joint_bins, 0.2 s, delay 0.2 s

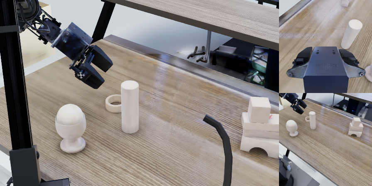R joints 49 32 0 -46 82 124, 314 184 74, 38 -67 -64, -87 -50 1, 52. Camera -195 -302 474, 67 52 -54, 62 -79 0

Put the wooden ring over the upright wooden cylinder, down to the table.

128 133 126 127 131 132 255
